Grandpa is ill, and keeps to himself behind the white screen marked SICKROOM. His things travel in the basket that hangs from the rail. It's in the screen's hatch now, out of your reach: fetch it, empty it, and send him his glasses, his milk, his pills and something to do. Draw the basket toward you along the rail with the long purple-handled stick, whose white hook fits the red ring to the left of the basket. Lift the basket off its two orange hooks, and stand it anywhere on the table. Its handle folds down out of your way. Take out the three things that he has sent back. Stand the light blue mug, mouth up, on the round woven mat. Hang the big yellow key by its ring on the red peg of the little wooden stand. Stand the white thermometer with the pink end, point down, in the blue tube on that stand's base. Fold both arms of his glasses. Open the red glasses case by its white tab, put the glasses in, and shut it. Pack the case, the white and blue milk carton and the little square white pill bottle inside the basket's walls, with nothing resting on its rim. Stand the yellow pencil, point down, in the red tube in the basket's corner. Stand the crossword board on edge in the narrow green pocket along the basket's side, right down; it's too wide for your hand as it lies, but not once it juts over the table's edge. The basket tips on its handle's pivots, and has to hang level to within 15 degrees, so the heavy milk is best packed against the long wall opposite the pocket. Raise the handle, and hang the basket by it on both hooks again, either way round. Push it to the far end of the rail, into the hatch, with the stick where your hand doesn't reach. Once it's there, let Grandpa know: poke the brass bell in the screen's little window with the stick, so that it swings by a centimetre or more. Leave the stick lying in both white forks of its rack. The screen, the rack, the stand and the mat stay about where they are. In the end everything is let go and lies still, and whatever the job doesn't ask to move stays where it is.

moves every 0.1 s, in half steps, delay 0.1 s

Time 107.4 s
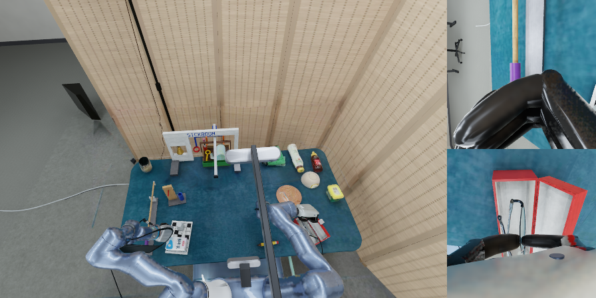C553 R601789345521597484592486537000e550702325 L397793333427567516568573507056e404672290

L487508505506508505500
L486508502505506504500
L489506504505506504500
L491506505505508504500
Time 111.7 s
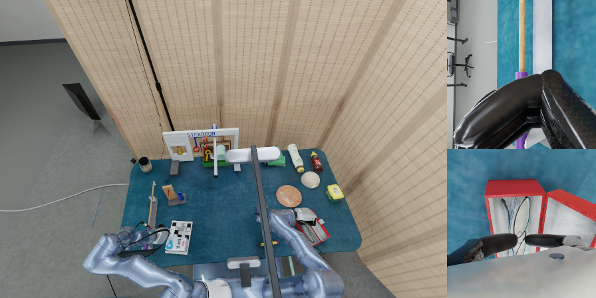C553 R602800345521597485592485538008e552713322 L391795335425561527564576506056e401676287

R516420512500486509511
R532430517500476513520
R541444521501468516517
R540460510501466518514
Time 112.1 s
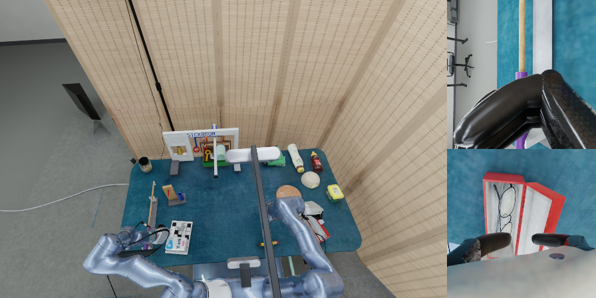C553 R606785349517598490586490550025e557692327 L391795335425561527564576506056e401676287

R534472503501468518509
R529484494499468517507
R528490491501468516505
R526496486500468515500
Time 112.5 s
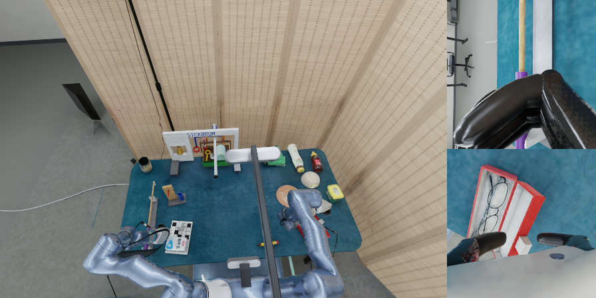C553 R613780351504600497570499572035e569677326 L391795335425561527564576506056e401676287

R526498486500468515500
R524498487500468515500
R524496487502468514500
R523496489504470515500
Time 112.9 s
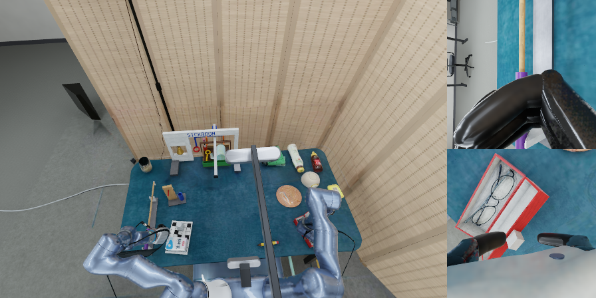C553 R616779350493600498549505587035e584674322 L391795335425561527564576506056e401676287

R524498487502470514500
R522498490502470514500
R522498490501470516500
R523498493504468515500
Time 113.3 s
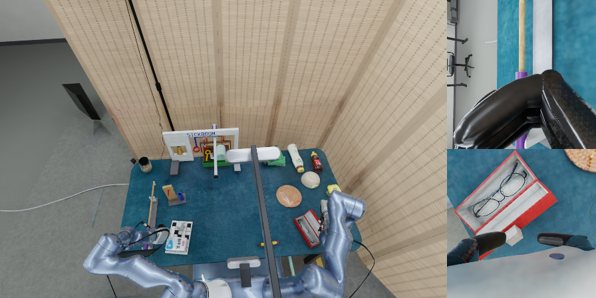C553 R618780348480598497526509596035e599672315 L391795335425561527564576506056e401676287

R523500493505468513500
R521502492502468514500
R519502491502468514500
R521504492503468512500
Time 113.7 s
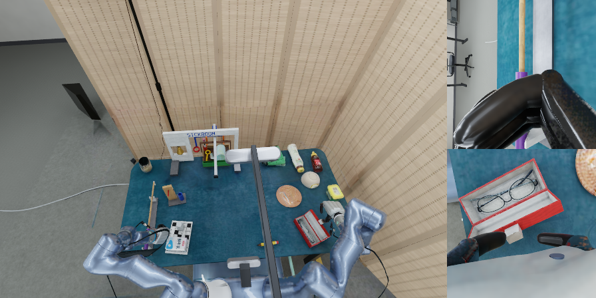C553 R620780347468595493502508600035e610674307 L391795335425561527564576506056e401676287

R518504495503468512500
R514506493503466512500
R513506495505466513500
R511508494505466513500
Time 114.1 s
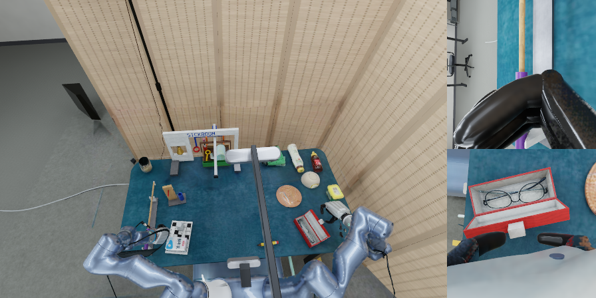C553 R622781346459590487478504598035e616682303 L391795335425561527564576506056e401676287

R510508493505464513500
R505506498504478506500
R504504500503492499500
hold
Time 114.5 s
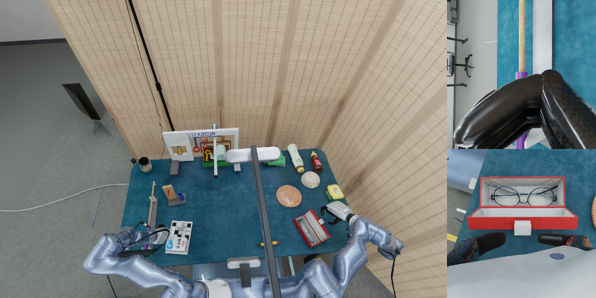C553 R623782345456588482463500593035e620692300 L391795335425561527564576506056e401676287

hold
hold
hold
R494516499
R485534495
